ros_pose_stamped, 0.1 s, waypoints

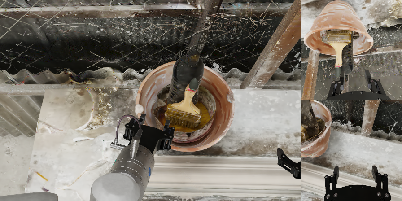R 462 -326 199, 79 20 -58, 26 -97 1, 71. L 494 -8 284, 68 -21 -70, 28 96 -2, 43. Camera 298 -3 856, 40 0 -92, 0 -100 0
right_pose: {position: {x: 0.4618, y: -0.3256, z: 0.1992}, orientation: {x: -0.882, y: -0.120, z: -0.453, w: 0.053}}
right_gripper: {position: 0.0706}
left_pose: {position: {x: 0.4942, y: -0.0084, z: 0.2839}, orientation: {x: 0.126, y: 0.913, z: -0.063, w: 0.382}}
left_gripper: {position: 0.0431}

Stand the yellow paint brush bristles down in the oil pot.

finished: true
